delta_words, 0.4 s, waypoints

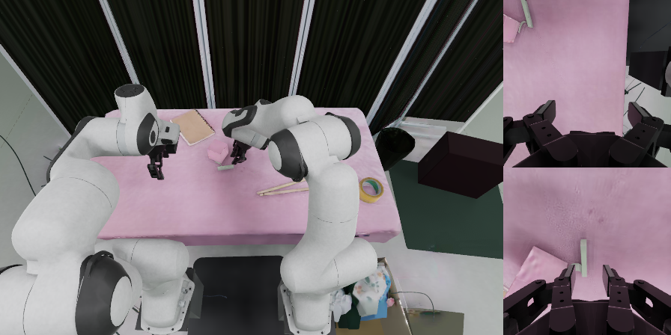R -65 1016 727, -41 91 -8, 18 0 -98, 34. L -292 796 531, 0 100 -2, 0 -2 -100, 85. Camera 1104, 1 83 55, 100 -1 0

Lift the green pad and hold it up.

R left 7 down 6 away 3 tipleft 1 close 2
